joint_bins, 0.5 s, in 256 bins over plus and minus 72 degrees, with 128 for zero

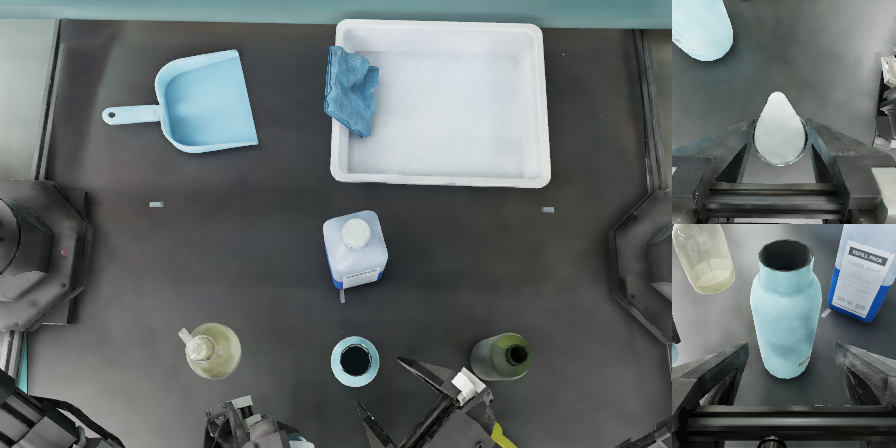R joints 47 27 18 107 -71 -47, -160 -45 86, 61 67 -41, 74 -67 0, 64. L joints -44 21 18 53 44 -102, -237 57 55, 19 -61 -77, -94 -34 4, 37. Camera -160 5 803, 26 1 -97, 2 -100 -1

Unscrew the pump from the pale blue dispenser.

128 128 128 128 128 128 255 128 132 129 132 125 122 95
